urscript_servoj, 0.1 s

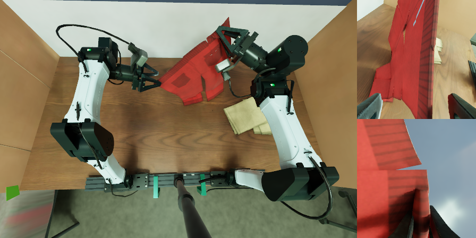R joints 1 88 79 22 -52 -109, 436 -119 471, 64 76 13, -44 22 87, 12. L joints -1 113 111 -78 71 63, 395 91 308, 6 -94 -35, -94 -16 28, 59. Camera 65 30 785, 32 -4 -95, -3 -100 4
servoj([0.0227, 1.5404, 1.3807, 0.3790, -0.9061, -1.9036]) # right
rq_move(224) # right
servoj([-0.0239, 1.9775, 1.9318, -1.3621, 1.2388, 1.1012]) # left
rq_move(103) # left

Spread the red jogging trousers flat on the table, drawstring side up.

rq_move(255) # right
servoj([-0.0631, 1.9236, 1.8825, -1.2693, 1.2093, 0.9972]) # left
rq_move(102) # left
